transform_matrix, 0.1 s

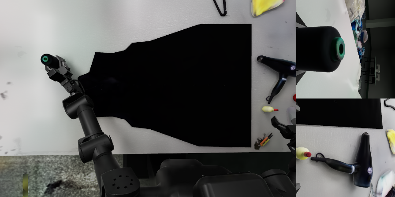R 200 -580 141, 70 -6 -71, -8 -100 0, 105. L 475 630 32, 74 62 -26, 64 -77 0, 62. Camera 287 202 968, 0 -9 -100, 2 -100 9
right matrix: 0.706 -0.085 0.704 0.200 -0.062 -0.996 -0.058 -0.580 0.706 -0.003 -0.708 0.141; gripper: 0.105
left matrix: 0.195 0.640 0.743 0.475 0.165 -0.768 0.618 0.630 0.967 0.002 -0.255 0.032; gripper: 0.062

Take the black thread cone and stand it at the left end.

right matrix: 0.706 -0.085 0.703 0.200 -0.063 -0.996 -0.058 -0.580 0.706 -0.003 -0.708 0.141; gripper: 0.106
left matrix: 0.195 0.640 0.743 0.476 0.165 -0.769 0.618 0.630 0.967 0.002 -0.256 0.026; gripper: 0.021
